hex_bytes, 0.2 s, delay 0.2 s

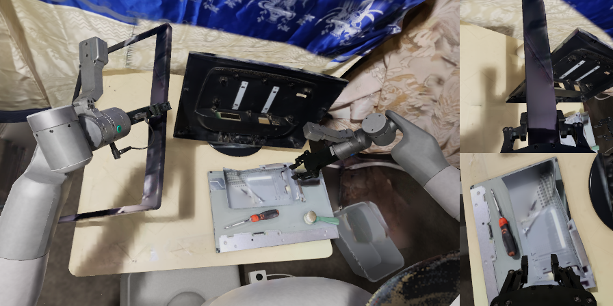R 442 702 302, -49 85 -20, 2 24 97, 31. L 1 555 349, 46 58 67, 77 -64 3, 40. Camera 871, 28 87 41, 95 -31 0

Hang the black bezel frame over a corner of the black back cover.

8008008008008008008A789F92E80C6577F075EFFF
